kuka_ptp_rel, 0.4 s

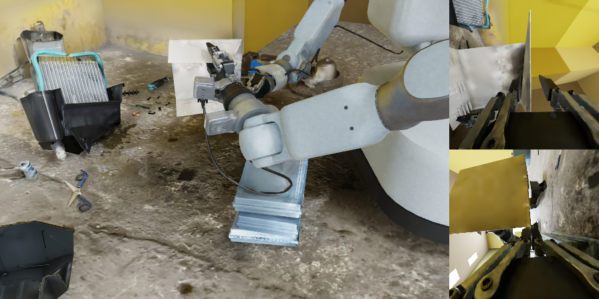R joints -63 44 -24 79 110 -10 -45, 365 -78 214, 59 81 -6, 0 -8 -100, 2. L joints 42 -50 33 -77 -117 25 52, 438 -23 372, 35 -89 28, -9 27 96, 39. Camera 424 926 691, -2 -85 -52, -100 3 0

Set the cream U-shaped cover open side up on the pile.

R: GRIP(0.0)
L: PTP_REL {A1 -0.40, A2 -0.13, A3 0.25, A4 -0.21, A5 -0.27, A6 -0.25, A7 -0.60}
L: GRIP(0.0)
